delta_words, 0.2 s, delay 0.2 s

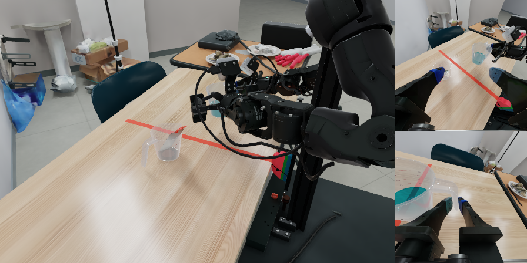R 113 437 890, -80 33 50, 44 -25 86, 11. L 43 338 633, -29 32 90, 95 -2 32, 94. Camera 565, 0 57 82, 100 0 0

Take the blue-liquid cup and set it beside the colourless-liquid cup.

R left 83 up 72 near 42 tipaway 1 ccw 29 tipleft 2 close 11 L left 24 up 13 away 28 tipnear 6 cw 12
